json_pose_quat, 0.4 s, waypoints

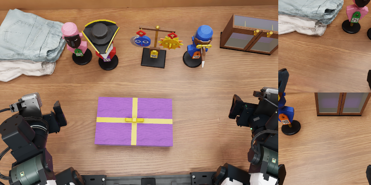R 240 -317 206, 81 -14 -56, -18 -98 -2, 89. L 234 321 205, 81 15 -57, 19 -98 1, 90. Camera 34 33 899, 33 -1 -94, -2 -100 0
{"right": {"position": [0.240, -0.317, 0.206], "rotation": [0.035, 0.880, -0.085, 0.465], "gripper": 0.089}, "left": {"position": [0.234, 0.321, 0.205], "rotation": [0.041, -0.882, -0.087, -0.461], "gripper": 0.090}}

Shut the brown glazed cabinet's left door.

{"right": {"position": [0.237, -0.316, 0.204], "rotation": [0.035, 0.883, -0.075, 0.463], "gripper": 0.090}, "left": {"position": [0.235, 0.321, 0.204], "rotation": [0.038, -0.883, -0.080, -0.461]}}
